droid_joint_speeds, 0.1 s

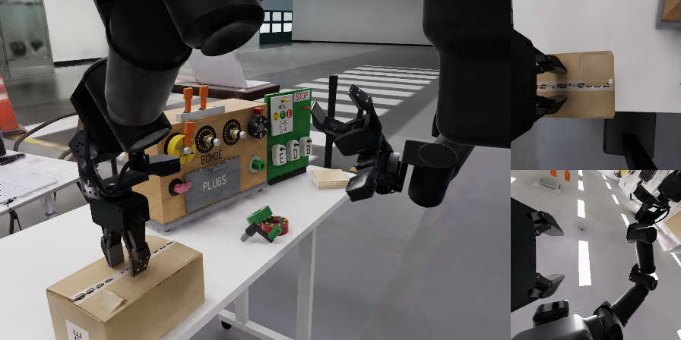R joints -8 -23 85 -91 97 71 -54, 225 40 359, 42 46 78, -89 1 46, 79. L joints -72 65 -105 -88 8 25 -53, 407 407 116, -3 0 -100, -100 -3 3, 48. Camera -128 780 500, 55 -76 -33, -81 -58 0

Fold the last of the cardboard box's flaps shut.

[0.00, 0.00, 0.00, 0.00, 0.00, 0.00, 0.00, 0.25, -0.10, 0.20, 0.08, -0.33, -0.09, 0.15, -0.18, 0.55]
